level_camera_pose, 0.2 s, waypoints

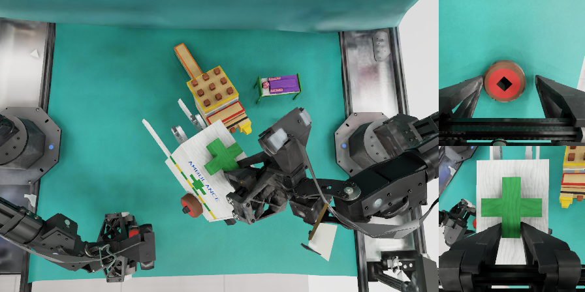R 53 519 51, -62 73 29, 72 37 59, 22. L -179 804 -102, 27 96 1, 10 -1 -100, 65. Camera 826, 5 98 18, 100 -5 0
R513630263438573529572537559022 L455701225527596501510499400065

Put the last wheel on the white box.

R517632260442579520548513587000 L455702225526596502511499401010
